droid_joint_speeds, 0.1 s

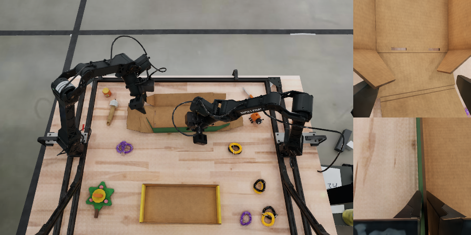R joints -16 109 58 -6 -10 -15, 94 -35 44, -1 59 -81, 100 3 0, 2. L joints 48 115 80 -60 30 43, 194 166 74, -39 -32 -86, -91 -2 42, 79. Camera -301 6 1047, 41 1 -91, 0 -100 -1

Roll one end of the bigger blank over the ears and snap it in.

[0.00, 0.00, 0.00, 0.00, 0.00, 0.00, 0.99, 0.11, -0.18, -0.22, 0.17, -0.04, 0.07, 0.00]
